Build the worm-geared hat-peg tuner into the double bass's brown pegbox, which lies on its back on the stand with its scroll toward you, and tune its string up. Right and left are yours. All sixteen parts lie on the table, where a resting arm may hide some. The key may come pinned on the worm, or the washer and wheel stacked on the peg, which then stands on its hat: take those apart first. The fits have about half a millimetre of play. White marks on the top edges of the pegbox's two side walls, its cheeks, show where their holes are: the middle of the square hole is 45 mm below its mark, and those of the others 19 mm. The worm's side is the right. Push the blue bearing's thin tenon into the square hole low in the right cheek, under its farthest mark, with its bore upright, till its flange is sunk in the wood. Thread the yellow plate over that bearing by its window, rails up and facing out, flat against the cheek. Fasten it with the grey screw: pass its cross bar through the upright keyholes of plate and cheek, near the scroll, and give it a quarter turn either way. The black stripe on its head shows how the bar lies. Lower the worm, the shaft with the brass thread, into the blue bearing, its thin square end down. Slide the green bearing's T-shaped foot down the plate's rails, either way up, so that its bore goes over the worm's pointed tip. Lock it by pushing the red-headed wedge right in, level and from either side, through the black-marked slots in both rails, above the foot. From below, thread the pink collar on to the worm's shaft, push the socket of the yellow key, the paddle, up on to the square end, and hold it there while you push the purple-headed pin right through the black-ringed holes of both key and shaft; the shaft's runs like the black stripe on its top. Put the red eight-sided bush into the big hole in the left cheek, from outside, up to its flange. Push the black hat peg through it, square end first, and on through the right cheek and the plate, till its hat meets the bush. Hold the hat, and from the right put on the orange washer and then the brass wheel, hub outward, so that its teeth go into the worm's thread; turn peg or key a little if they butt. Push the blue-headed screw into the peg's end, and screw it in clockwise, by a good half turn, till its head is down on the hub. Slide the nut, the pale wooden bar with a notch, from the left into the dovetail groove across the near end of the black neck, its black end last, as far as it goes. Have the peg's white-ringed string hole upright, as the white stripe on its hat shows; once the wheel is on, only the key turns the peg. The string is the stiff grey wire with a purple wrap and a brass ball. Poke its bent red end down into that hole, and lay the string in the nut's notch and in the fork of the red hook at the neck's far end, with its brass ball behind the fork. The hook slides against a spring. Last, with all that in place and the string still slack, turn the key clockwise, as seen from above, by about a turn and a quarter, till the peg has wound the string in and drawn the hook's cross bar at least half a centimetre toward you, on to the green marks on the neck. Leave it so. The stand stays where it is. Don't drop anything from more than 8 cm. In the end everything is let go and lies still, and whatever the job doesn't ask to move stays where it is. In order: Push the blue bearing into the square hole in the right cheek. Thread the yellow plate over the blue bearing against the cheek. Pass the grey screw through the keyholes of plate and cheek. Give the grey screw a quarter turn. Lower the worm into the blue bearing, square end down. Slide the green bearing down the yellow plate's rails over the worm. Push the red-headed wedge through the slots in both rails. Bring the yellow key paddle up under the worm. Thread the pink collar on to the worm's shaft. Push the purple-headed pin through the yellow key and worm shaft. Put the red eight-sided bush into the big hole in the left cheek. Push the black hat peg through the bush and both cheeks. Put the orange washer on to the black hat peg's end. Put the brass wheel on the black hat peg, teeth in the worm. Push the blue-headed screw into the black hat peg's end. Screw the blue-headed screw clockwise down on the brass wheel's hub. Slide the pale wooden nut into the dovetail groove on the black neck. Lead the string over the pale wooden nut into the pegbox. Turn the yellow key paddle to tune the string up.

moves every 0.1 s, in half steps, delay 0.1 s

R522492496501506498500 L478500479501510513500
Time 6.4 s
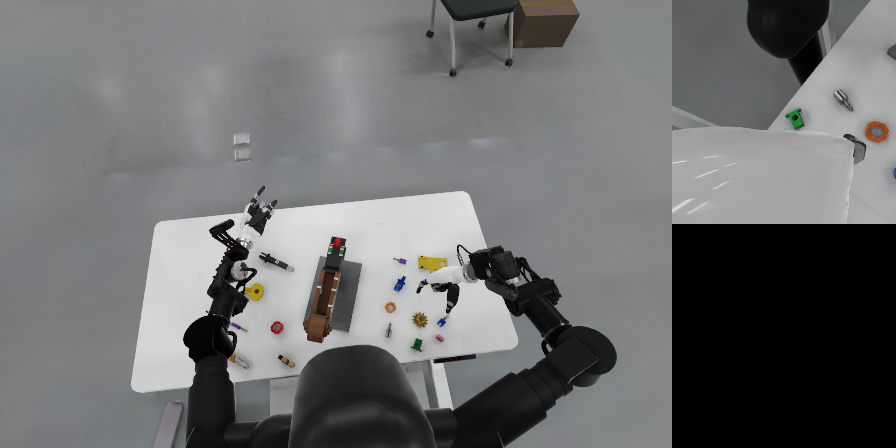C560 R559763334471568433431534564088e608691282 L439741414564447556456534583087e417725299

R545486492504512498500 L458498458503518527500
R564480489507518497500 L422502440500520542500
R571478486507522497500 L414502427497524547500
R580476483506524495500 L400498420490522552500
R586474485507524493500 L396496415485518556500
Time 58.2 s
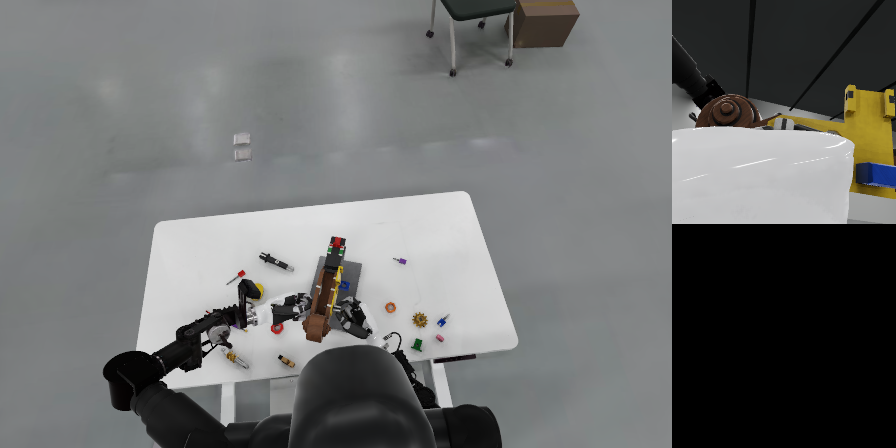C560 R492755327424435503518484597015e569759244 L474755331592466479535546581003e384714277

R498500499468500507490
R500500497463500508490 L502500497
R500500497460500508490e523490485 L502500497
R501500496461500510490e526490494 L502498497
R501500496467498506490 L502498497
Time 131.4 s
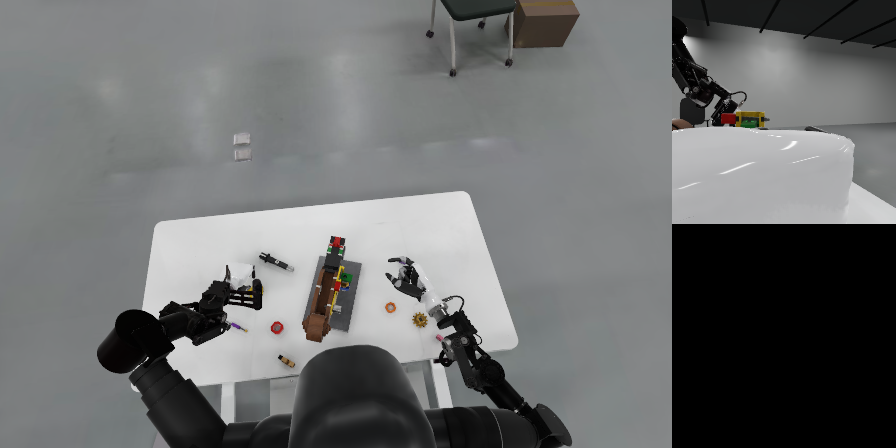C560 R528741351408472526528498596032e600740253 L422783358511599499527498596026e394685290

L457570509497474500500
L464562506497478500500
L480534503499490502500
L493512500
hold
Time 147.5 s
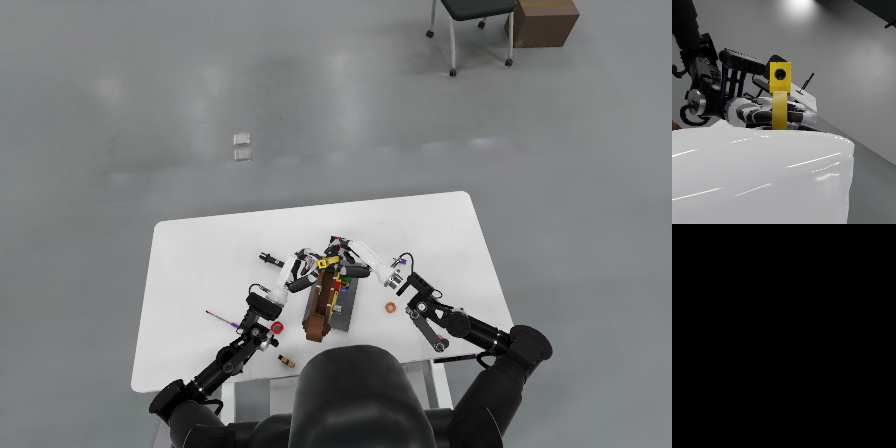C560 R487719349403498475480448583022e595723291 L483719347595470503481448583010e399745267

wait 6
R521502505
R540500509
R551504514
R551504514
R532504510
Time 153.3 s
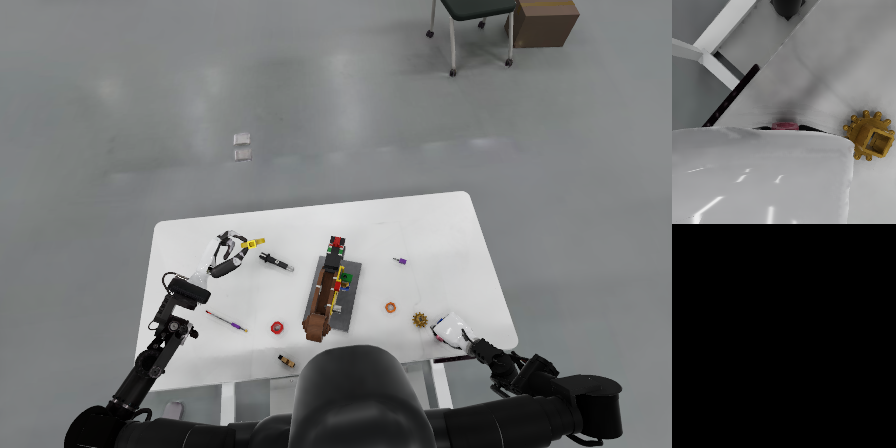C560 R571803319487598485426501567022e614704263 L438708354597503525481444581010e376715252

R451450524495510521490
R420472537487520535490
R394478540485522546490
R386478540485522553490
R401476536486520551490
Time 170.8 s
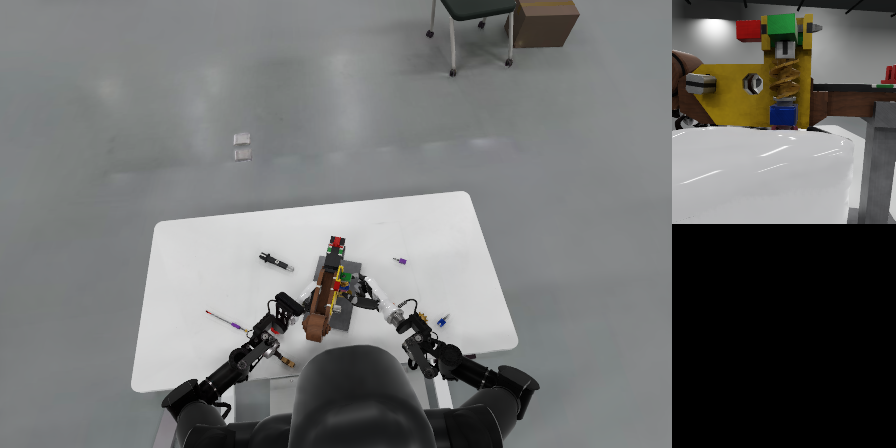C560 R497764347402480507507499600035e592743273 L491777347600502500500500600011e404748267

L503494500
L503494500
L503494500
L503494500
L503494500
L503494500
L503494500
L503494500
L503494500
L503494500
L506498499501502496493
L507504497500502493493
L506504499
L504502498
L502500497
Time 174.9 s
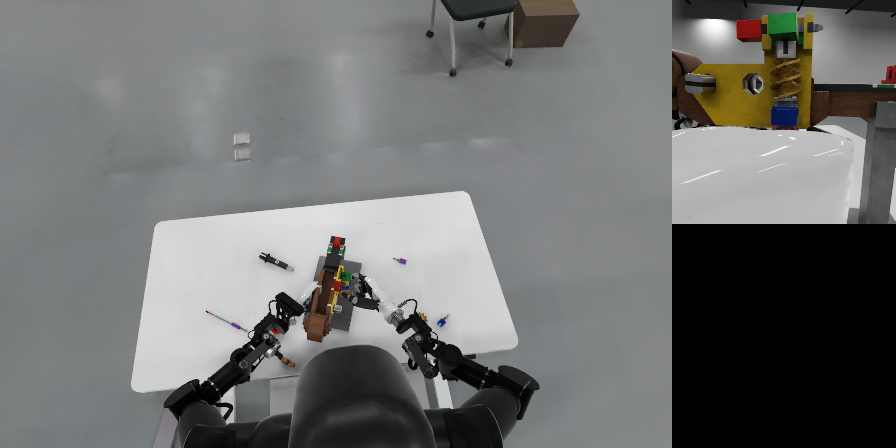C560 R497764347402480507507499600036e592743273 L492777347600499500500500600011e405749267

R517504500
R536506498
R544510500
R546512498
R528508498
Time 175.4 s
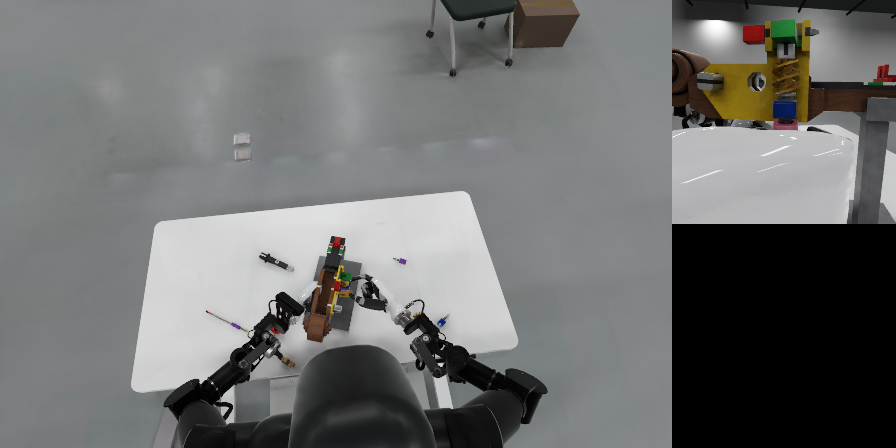C560 R503765346402480506507498600036e595741271 L492777347600499500500500600011e405749267

R512506501
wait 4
L500500500
L499500502
L499504502
L499506502
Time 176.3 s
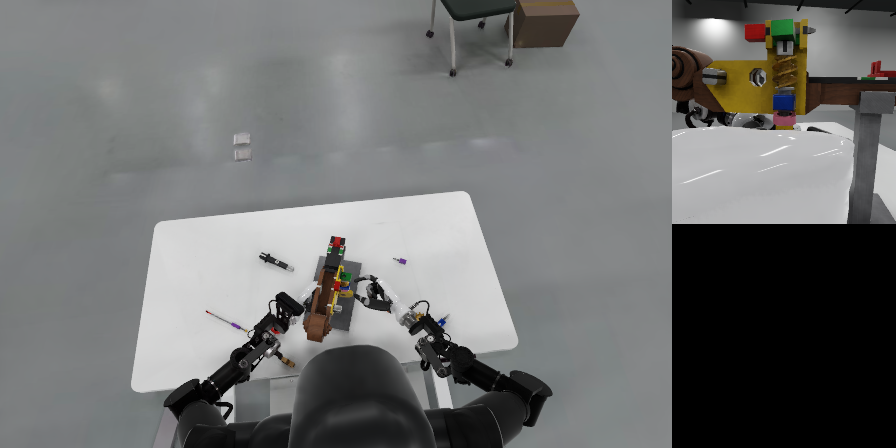C560 R506766346402480507507499600036e597740270 L492777347600499499501500600011e405749268

L499510502
L499512502
L499512502
L497512500
L497512500
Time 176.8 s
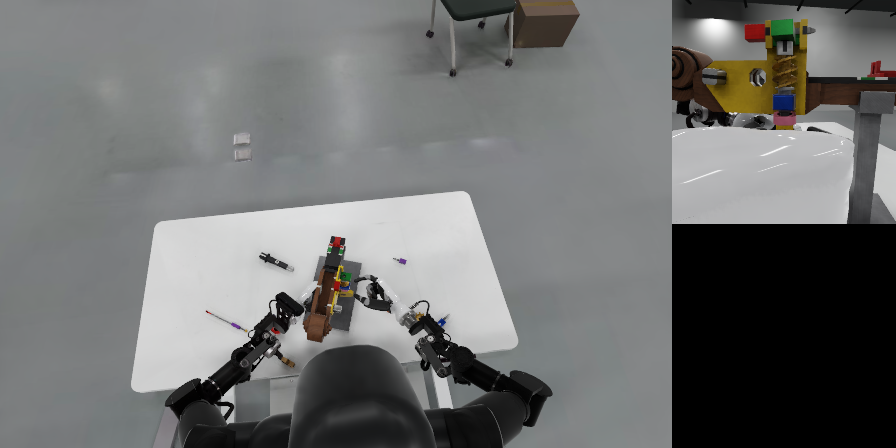C560 R506766346402480507507499600036e597740270 L492777347600498499501499600011e406749268

L497512500
L497512500
L497512500
L497510500
L497510500
L497510500
L497508500
L496508499
L496508499
L496508499
L496506499
L497506500
L497506500
L497504500
L497504500
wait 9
L500498500502500504493
L498498499503500507493
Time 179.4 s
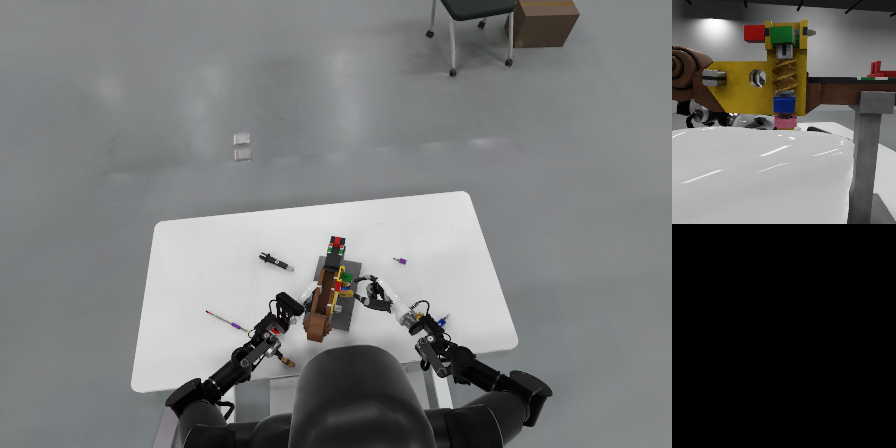C560 R506766346402480507507499600036e597740270 L492777348600499499501499600010e406749268

L498496499503500507493
L500496500503502507493
L501496498499502504493
L502494497496500502493
L503494500502500501493
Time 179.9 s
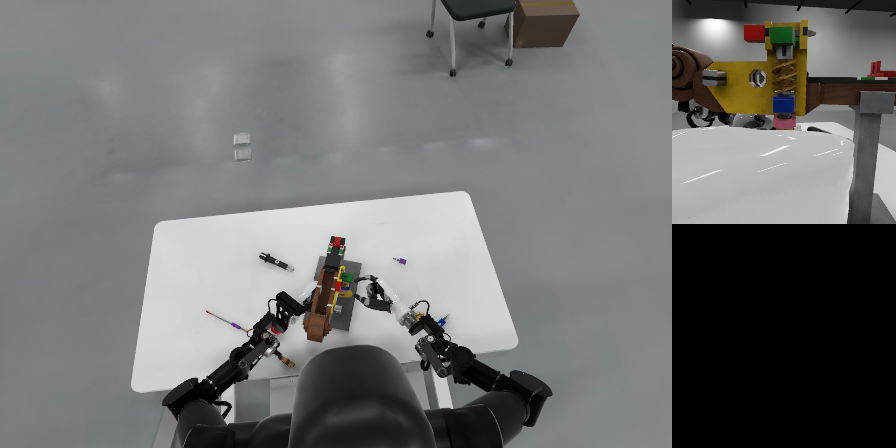C560 R506766346402480507507499600036e597740270 L491777347600503499501499600010e404748268

L502494504510500500493
L502494501504500501493
L502494497496500499493
L502492497
L502492501501502498493
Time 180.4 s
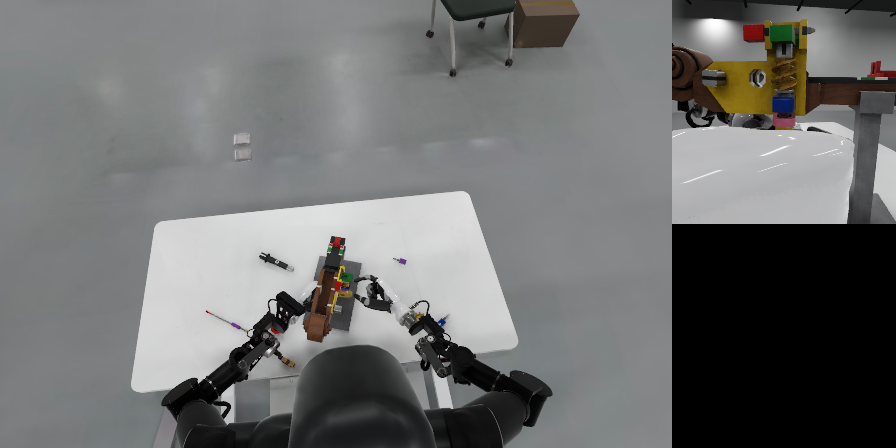C560 R506766346402480507507499600036e597740270 L491777347600504499501499600010e404748268

L503492502
L503492502
L503492502
L503492502
L502492501
L502494501
L502494501
L502494501
L502496501
L502496501
L502496501
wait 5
L502502501
L502508501501500498493
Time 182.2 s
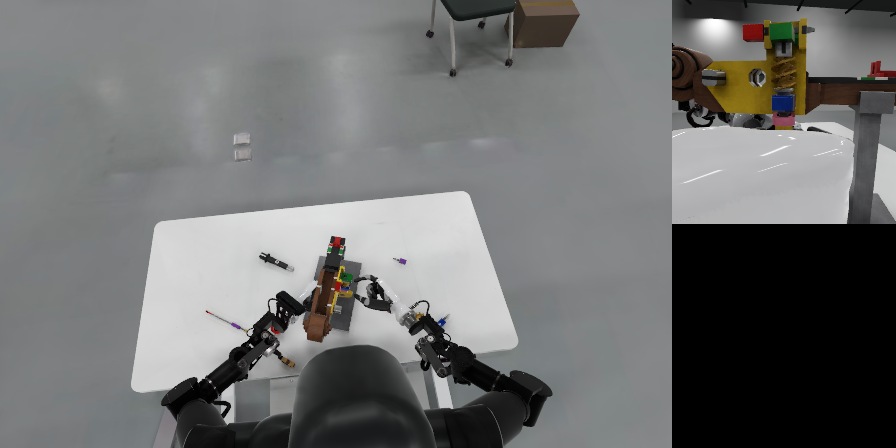C560 R506766346402480507507499600036e597740270 L492777347600504499502499600010e404748268

L501512498
L501518498498500499493
L500522497
L498524496
L496524495
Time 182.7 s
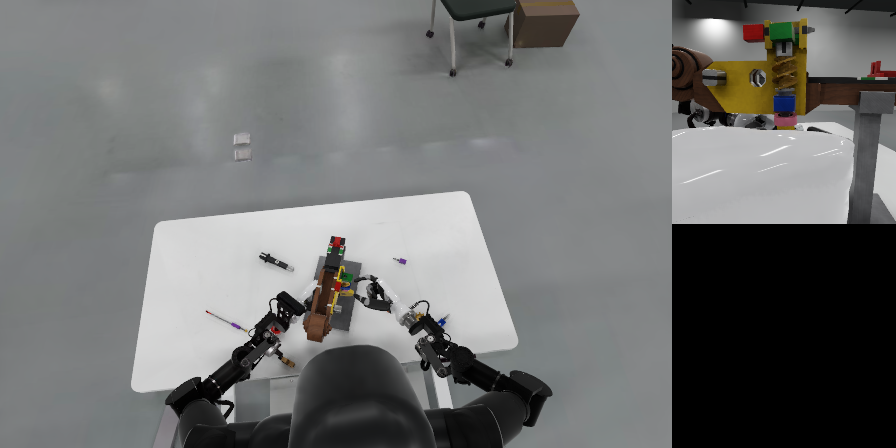C560 R506766346402480507507499600036e597740270 L492777348600501498502496600010e406749269

L496522495495498504493
L496522495495498504493
L493522495495500504493
L493522495495500504493
L493520495495500504493
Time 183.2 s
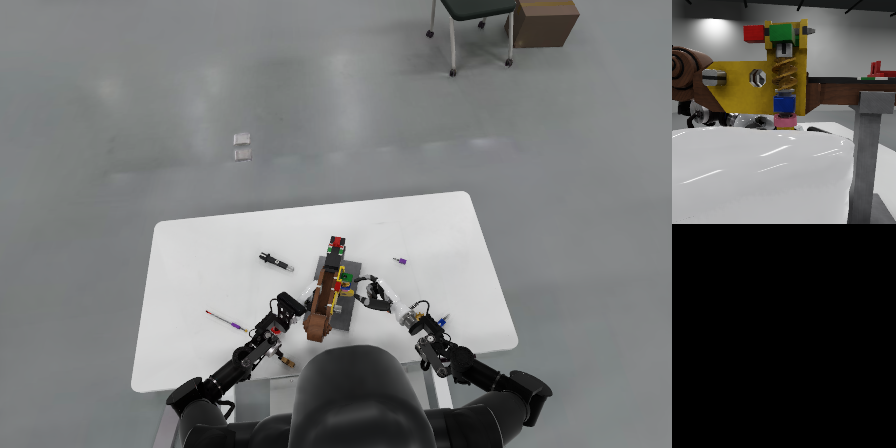C560 R506766346402480507507499600036e597740270 L493777348600500499501496600010e406749269

L495516497
L497512498
L497510498
L498506499
hold
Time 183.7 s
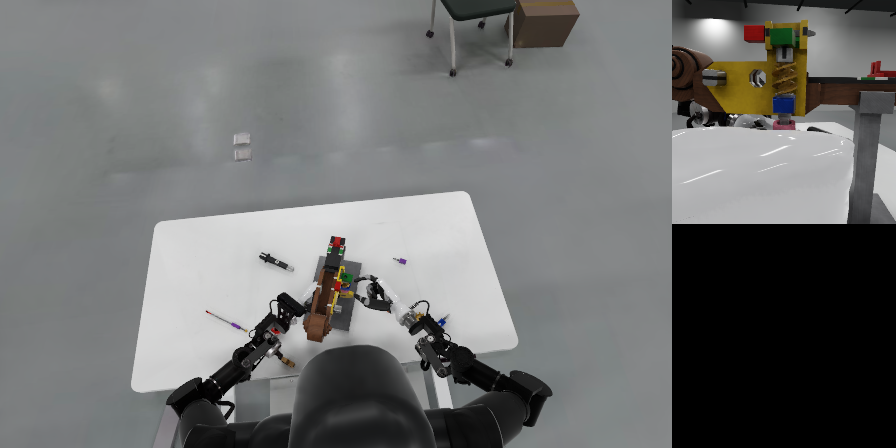C560 R506766346402480507507499600036e597740270 L492779348600501499501498600010e406749268

hold
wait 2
R487506501500500500494
R473510500500500500494
R466506500
R466502503
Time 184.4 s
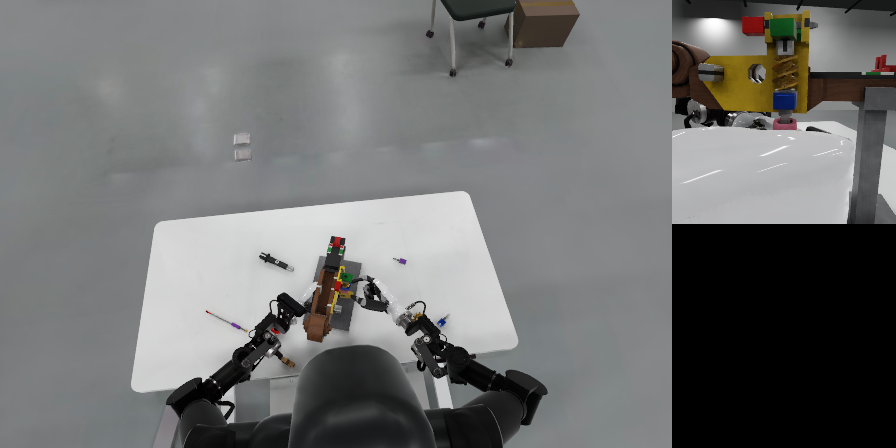C560 R503767346402480507508499600035e595741271 L492780348600502499501498600010e406749268

R473498503
R479496502
R487496501
R496498499
R498500499500500500467
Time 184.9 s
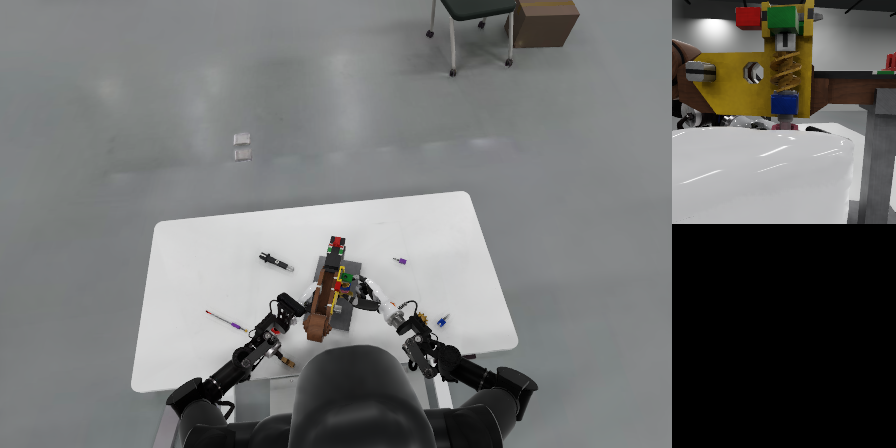C560 R498767347402480507508499600034e592743272 L492780348600502499501498600010e406749268

R498500499500500500467
R498500499500500500481
R500500500500500500481
R500500500500500500481
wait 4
R500496500
R500492500
R500488500
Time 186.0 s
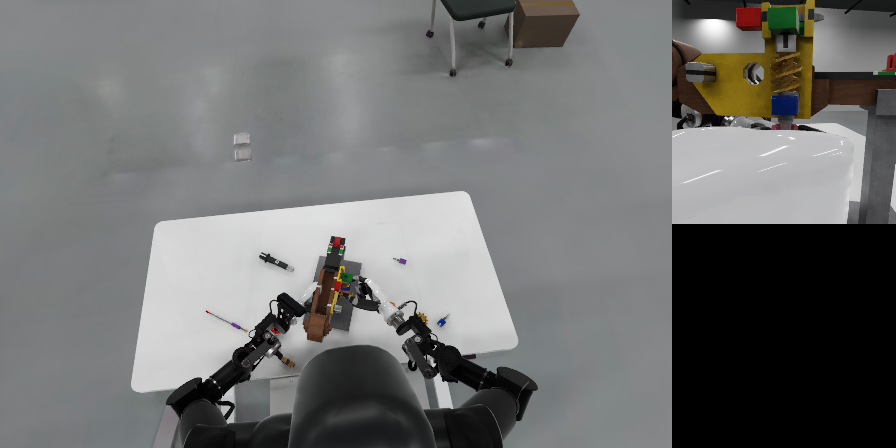C560 R498767347402480507508499600022e592743273 L492780348600502499501498600010e406749268

R500488500
R501490498
R503492500
R502494501
R500496503
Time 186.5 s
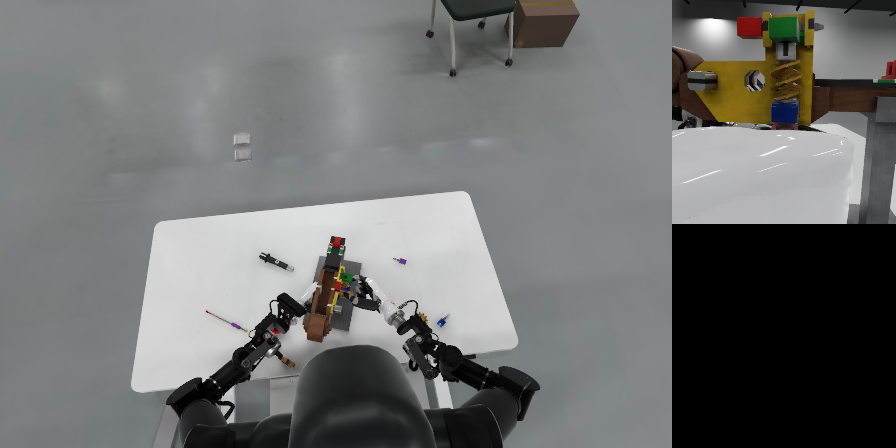C560 R498765346402480507508499600022e592743273 L492780347600502498502498600010e406749268

R499496504
R499496504
R498498503
R497498500
hold
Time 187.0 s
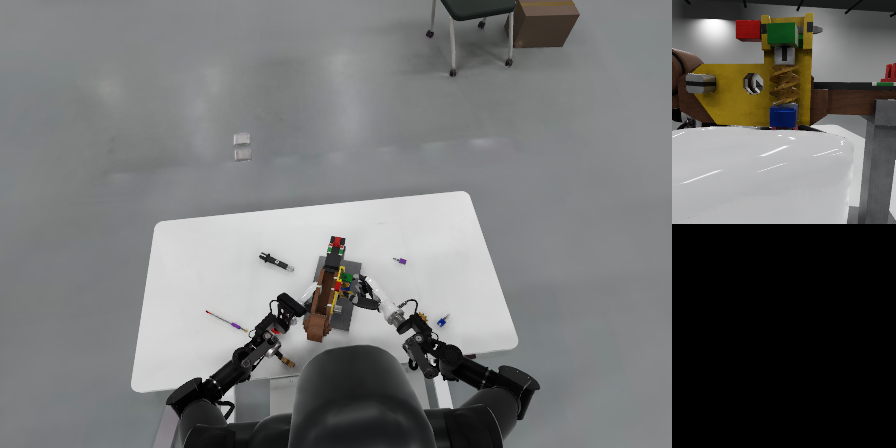C560 R498764347402480507508499600022e592743273 L492780348600502499502498600010e406749268

R498498499
R500496497
R501496496
R501498498
R500500500
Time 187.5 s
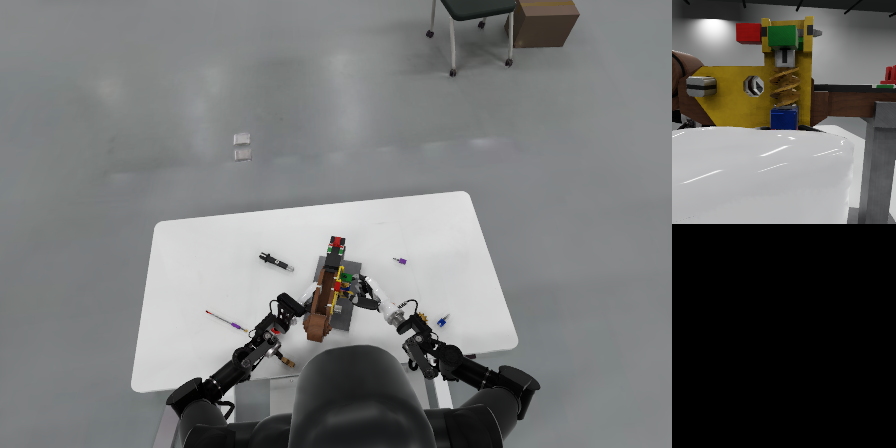C560 R498764347402480508508499600022e592742273 L492780348600502498502498600010e406749268

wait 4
L500496500
L500490500
L500486500
L500488500
L500490500
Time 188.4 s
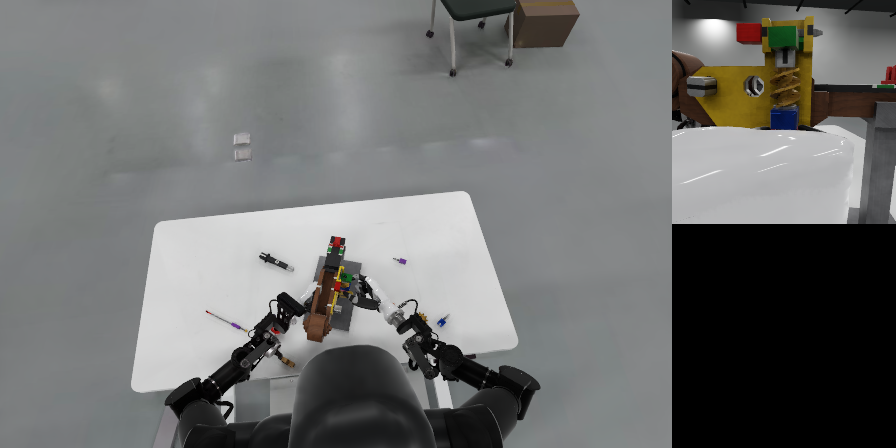C560 R498764346402480507508499600022e593742273 L492778347600502498502499600010e405749268

L500490500
L499490502
L499492502
L502492501
L502494501
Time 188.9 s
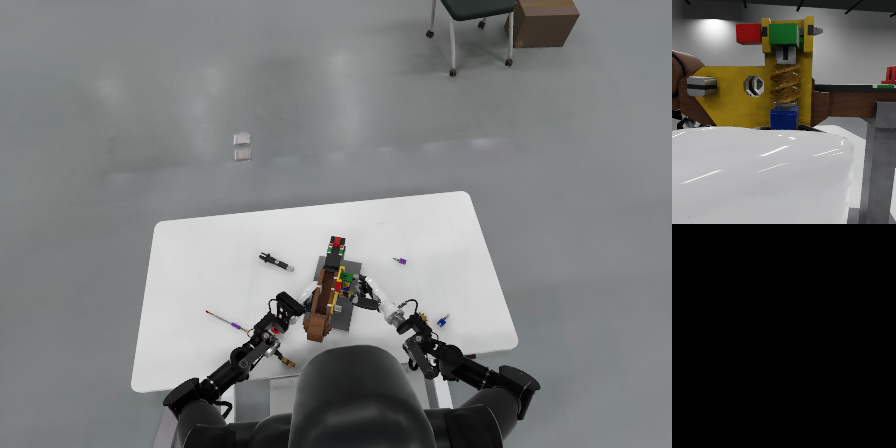C560 R498764346402480507508499600022e593742273 L492777347600502498502499600010e405748268

L500494503
L500496503
L500496503
L500496500
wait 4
L500498500500492500493
L500500500500484500493
L502500501500504500493
L503500507498528499493
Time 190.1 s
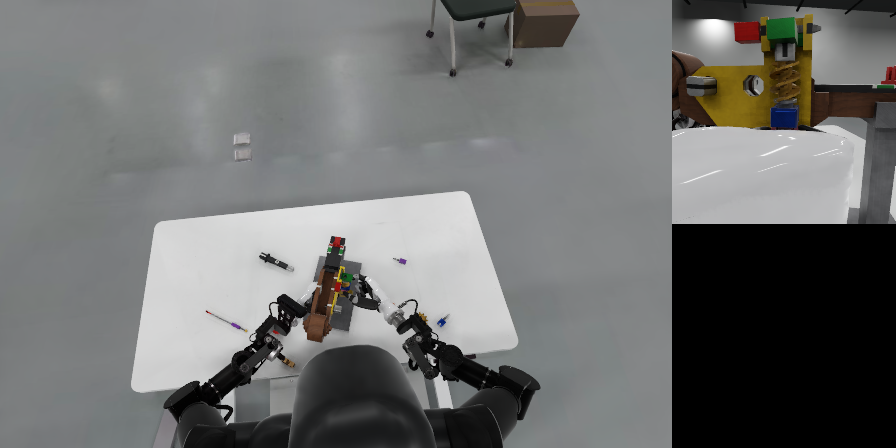C560 R498764346402480507508499600022e592742273 L492777347600502502498499600010e405749267

L500498507502514501493
L498498503502488501493
L500500497500488500493
hold
hold
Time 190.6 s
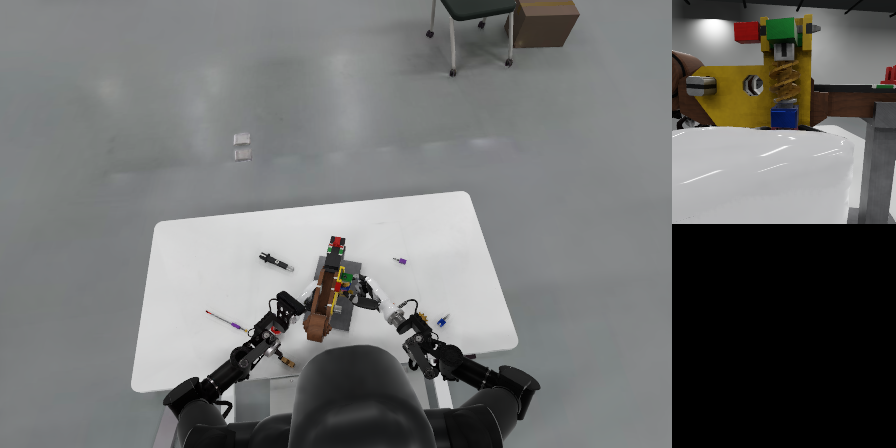C560 R498764347402480507508499600022e592742273 L492777348600502499501499600010e405748268

hold
L501502498500494497493
L501504498499488494493
L503506500499504492493
L503506502499522492493
L499502504500510497493
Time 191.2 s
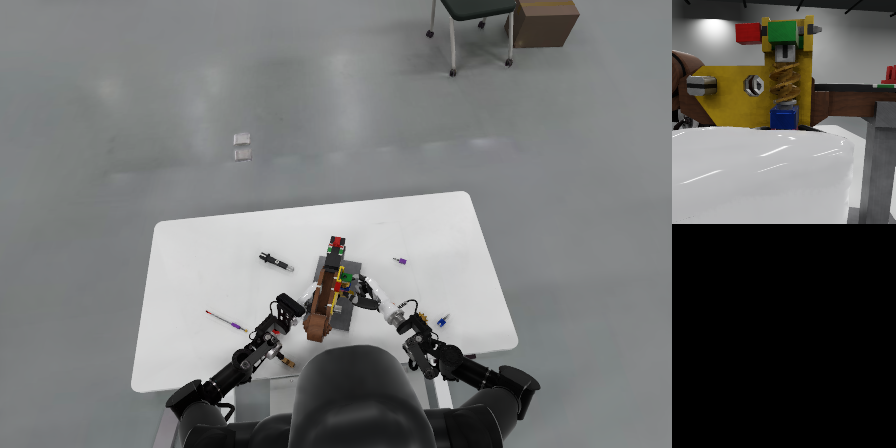C560 R498764346402480507508499600022e592742273 L493777347600497498502499600010e406749267

L499496502500492500493
L500500497500492500493
hold
hold
hold
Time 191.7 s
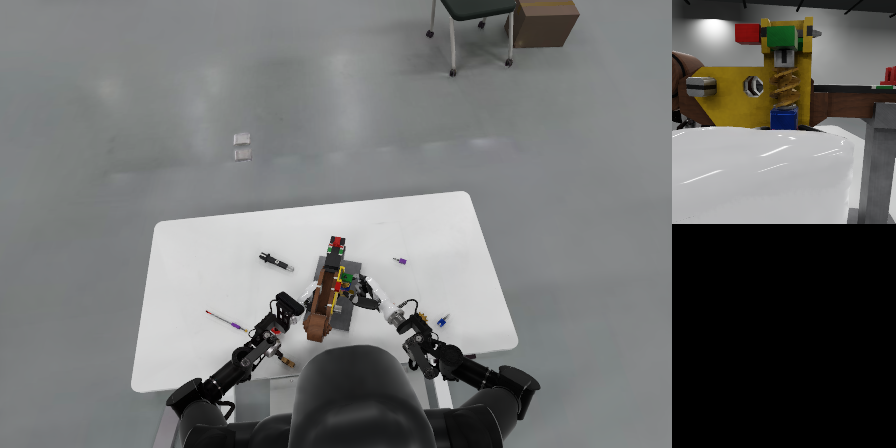C560 R498764347402480507508499600022e593742273 L493777348600496498502499600010e406749268

L500502500498502499493
L502504501498504496493
L502502501500494497493
L500500500500482500493
L500502497498486499493
hold
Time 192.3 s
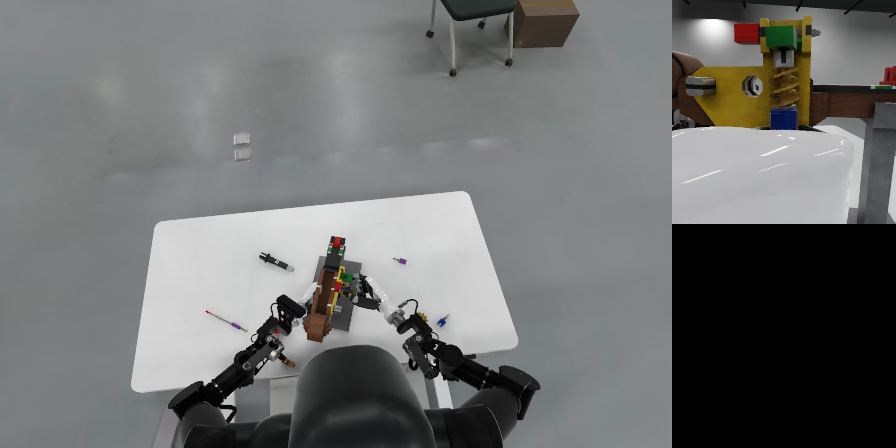C560 R498764347402480508508499600022e593742273 L493777348600495503497499600010e407750266

hold
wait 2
R500500500500500500522
R500500500500500500522
R500500500500500500514
R502498504
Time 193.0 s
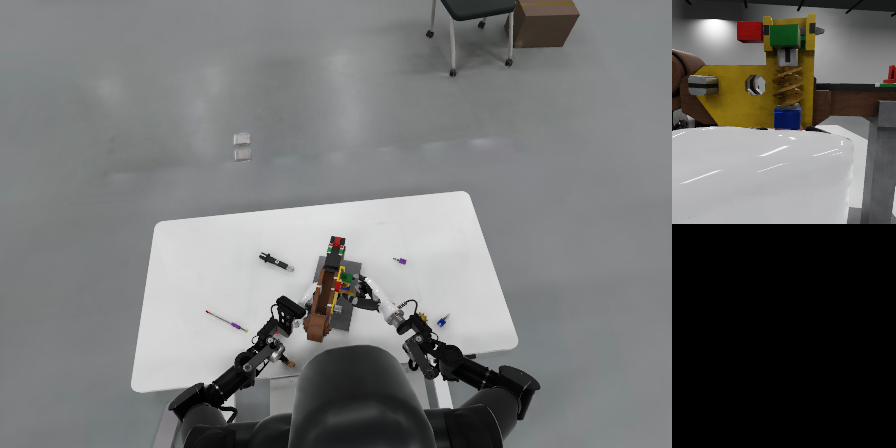C560 R497764346402480507507499600034e593742273 L493777348600494505495499600010e407751266

R502498504
R502498504
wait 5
R532506500500500497500
R563514501
R584536523497500476500
R590556549494502457500
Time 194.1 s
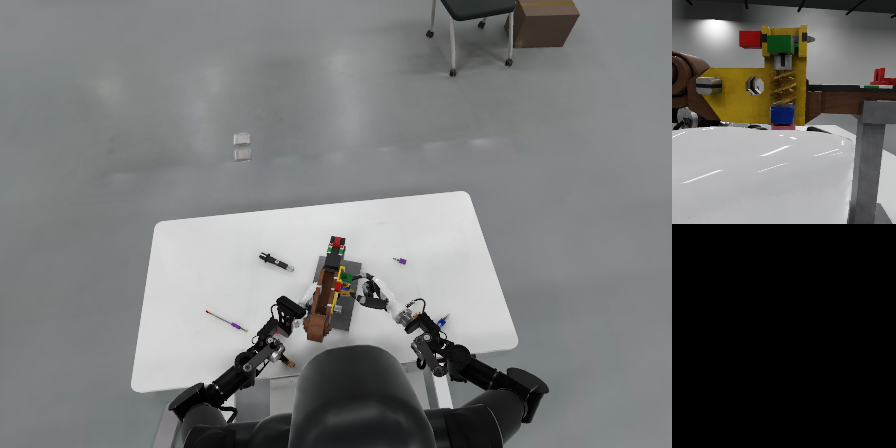C560 R505766347402483507507499600035e596739272 L493777348600494505495500600010e407751266

R592550570495502448495
R591552576496502443495
R592548582497502442495
R589546585496502443500
R585542584496502446495
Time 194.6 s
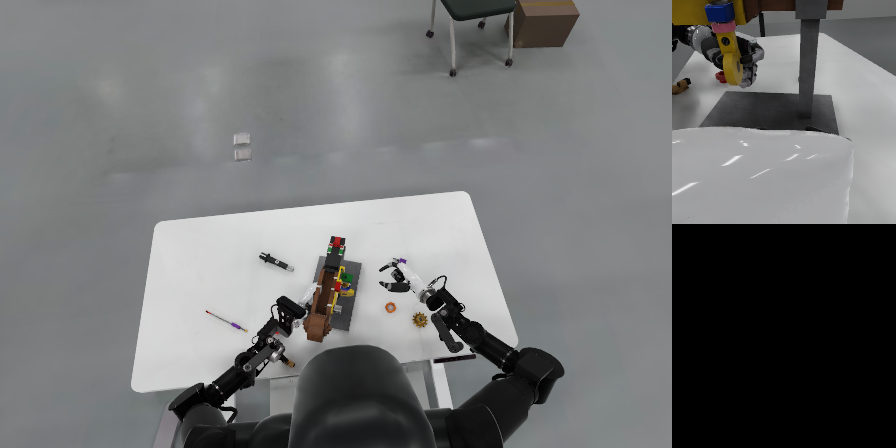C560 R526781362404527508509503600033e601728280 L493777348600494505495500600010e407751266

R578540580497502449500
R565536571498502454500
R555530564497500459500
R545528554497500466500
R537522548498502472500
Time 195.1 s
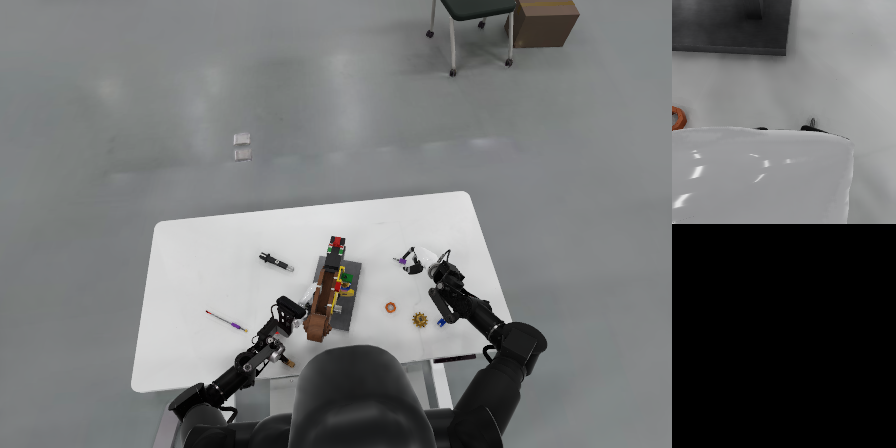C560 R548794381428570507512503599028e593723293 L493777348600494505495500600010e407751266

R516512526499500484500
R498500510
hold
hold
hold
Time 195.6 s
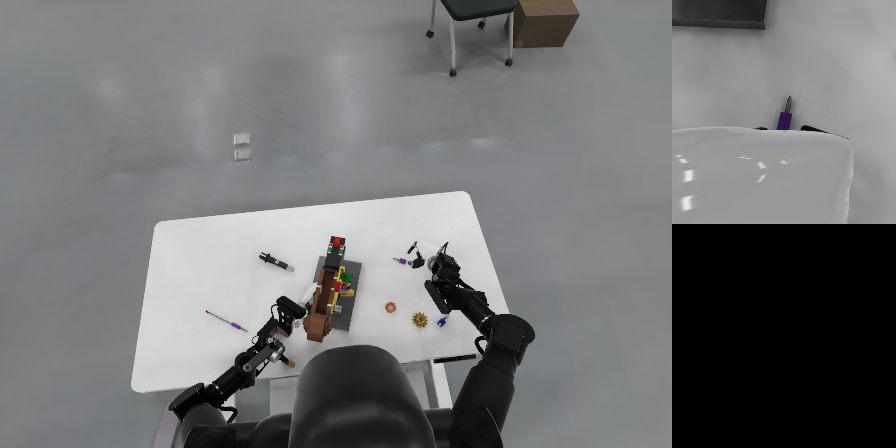C560 R552797385435576507513502599028e588724298 L493777348600494505495500600010e407751266

R494514498
R490528500
R488536499
R488536496
R491530496
R492524497
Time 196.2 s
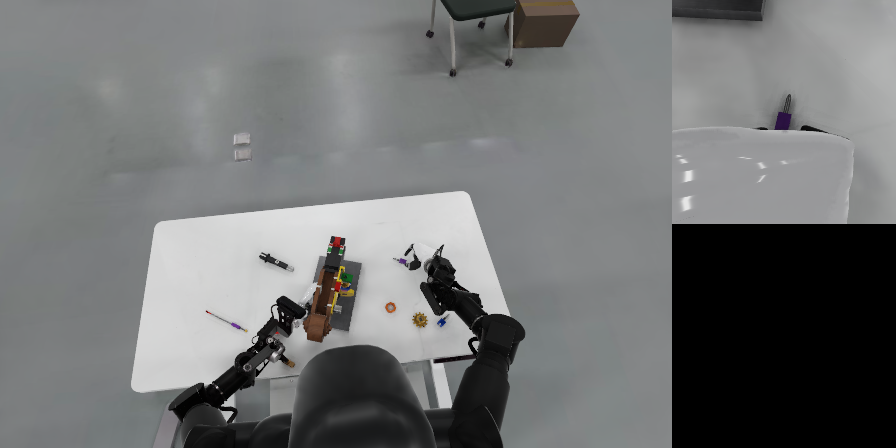C560 R550802386436576507512502599028e585726299 L493777348600494505495500600010e407751266

R497514498497500500490
R498508496499500502490
R500504497500500500480
R501504498500500500484
R500502497500500500492
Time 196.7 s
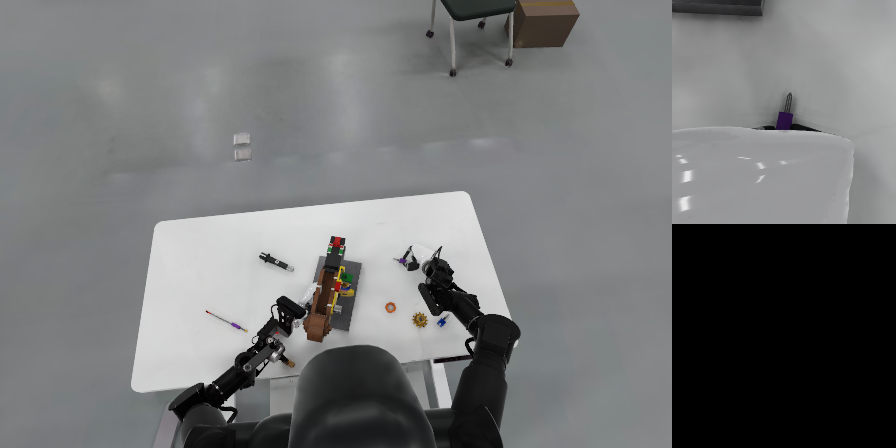C560 R549805386435576506512502599012e583728299 L493777348600494505495500600010e407751266

R500502497500500500492
R501502498500500500492
hold
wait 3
L500498500500504500493
L500498500500508500493
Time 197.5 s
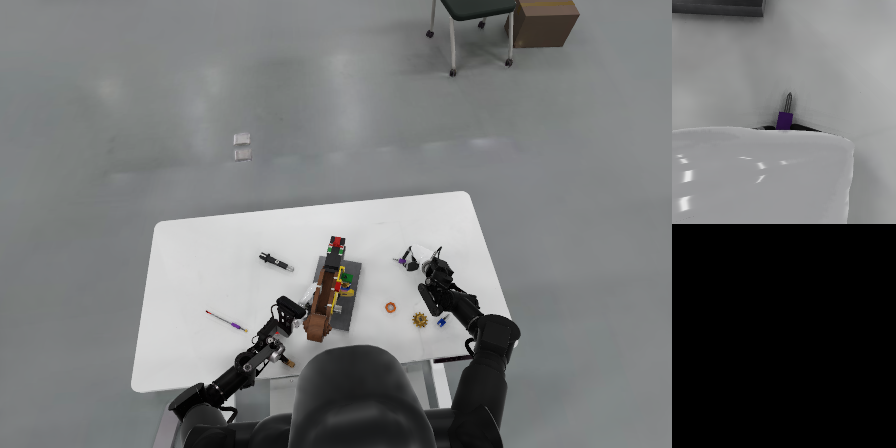C560 R549805386435576506512502599012e583728299 L493777347600494505495500600010e407751266

L499496502502502501493
L499496502502492501493
L500496497500494500493
hold
hold
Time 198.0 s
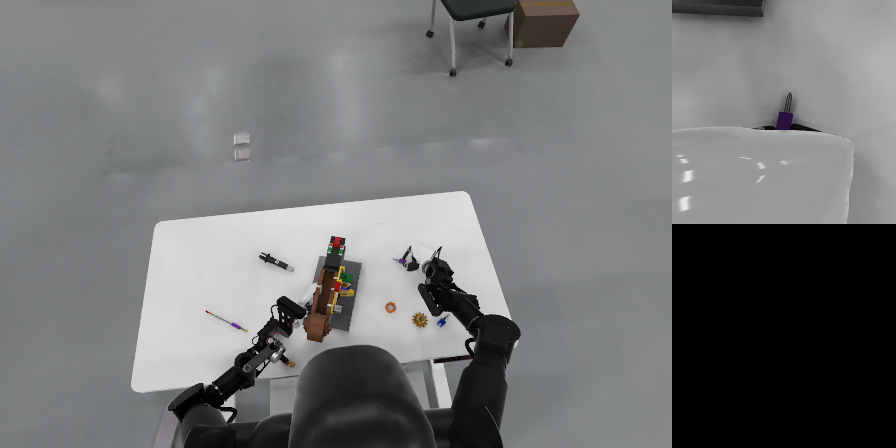C560 R549805386435576506512502599012e584727299 L493776347600495506494500600010e407751265

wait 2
R501472496
R500444490498498499492
R474428467499490502492
R452426447499482504492
R438432429498478503492
